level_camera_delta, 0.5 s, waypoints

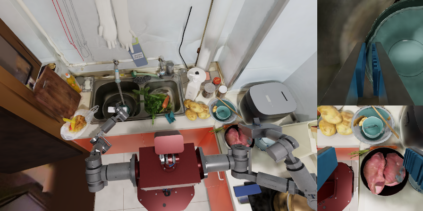R 479 890 349, -5 82 57, 100 1 8, 74. L -387 1335 669, -27 87 42, 96 26 9, 7. Camera 1408, -1 88 47, 100 1 0

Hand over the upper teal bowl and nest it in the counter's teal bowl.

R483506507497499502491 L505420492500510500493
